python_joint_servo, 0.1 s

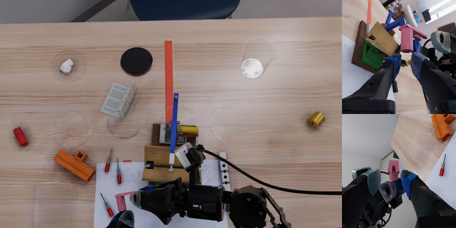R joints -1 22 -32 91 80 20 -47, 200 62 171, 14 96 -25, 33 -28 -90, 25. L joints 22 -40 59 89 -68 -20 -56, 171 82 147, 92 -39 -6, -15 -48 86, 13. Camera 125 2 814, 33 -1 -94, -3 -100 0
right.servo_j([-0.024, 0.380, -0.562, 1.581, 1.393, 0.346, -0.817])
right.gripper.move(0.025)
left.servo_j([0.383, -0.704, 1.027, 1.550, -1.192, -0.347, -0.982])
left.gripper.move(0.013)

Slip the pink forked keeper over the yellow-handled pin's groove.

right.servo_j([-0.070, 0.495, -0.494, 1.630, 1.431, 0.434, -0.825])
right.gripper.move(0.026)
left.servo_j([0.312, -0.748, 1.013, 1.484, -1.110, -0.336, -0.962])
left.gripper.move(0.000)
